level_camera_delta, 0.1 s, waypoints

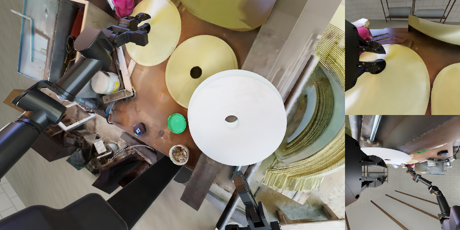R 12 516 -256, -46 0 89, -1 -100 0, 27. L -419 663 378, 21 79 57, -28 61 -74, 22. Camera 707, -39 91 -11, 92 40 0

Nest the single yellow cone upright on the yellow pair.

R500500500500500501501 L500501500500500500478
